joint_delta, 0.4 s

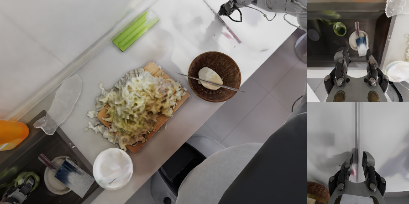R joints -162 32 115 -49 37 -15 34, 454 -625 230, 31 -5 -95, -15 -99 0, 28. L joints 47 -13 -47 -94 8 12 -59, 449 466 332, 37 0 -93, 0 -100 0, 48. Camera 247 28 1064, 14 -14 -98, -69 -72 0

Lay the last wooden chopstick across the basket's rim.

R482508504509507501494499 L500500500500500500500501
